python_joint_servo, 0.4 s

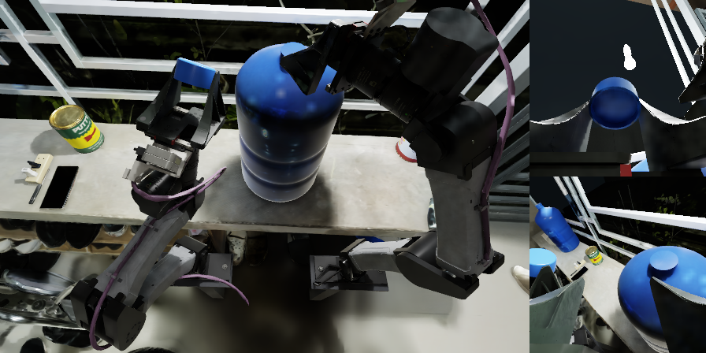R joints 35 74 123 -49 -9 17, 228 -30 577, 73 68 1, 66 -69 -30, 87. L joints -23 46 41 75 5 9, 179 142 575, 27 -22 94, -28 -95 -14, 57. Camera -163 34 870, 49 0 -87, 2 -100 2
right.servo_j([0.604, 1.291, 2.155, -0.850, -0.152, 0.304])
right.gripper.move(0.087)
left.servo_j([-0.404, 0.795, 0.718, 1.309, 0.092, 0.152])
left.gripper.move(0.057)

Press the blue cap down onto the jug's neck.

right.servo_j([0.621, 1.440, 2.256, -0.796, -0.433, 0.574])
left.gripper.move(0.038)
